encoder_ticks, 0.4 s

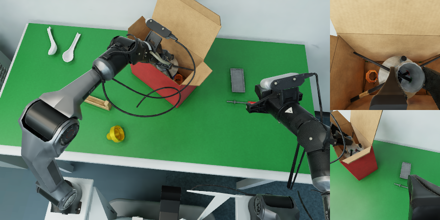R joints 0 56 -44 31 33 -38, 295 -243 254, 77 27 -57, 32 -95 0, 0. L joints -28 109 -89 -10 34 14, 450 35 171, 52 -39 -76, -60 -80 1, 46. Camera -30 1 861, 38 2 -93, 7 -100 0
2046,2683,1546,2402,2424,1620,0,1734,3289,1031,1935,2434,2203,46

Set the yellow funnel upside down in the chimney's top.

2046,2683,1546,2402,2424,1620,0,1729,3289,1039,1940,2428,2201,62
